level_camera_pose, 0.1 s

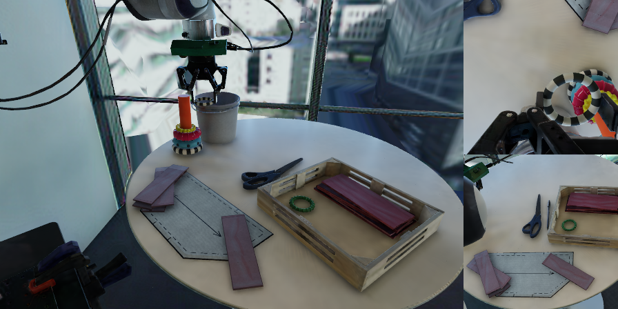R -82 258 816, 1 100 2, -100 1 6, 59. Camera 463, 0 47 88, 100 1 0
R479565454501600502400501506059

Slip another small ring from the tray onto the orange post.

R472561463500600500400500509019
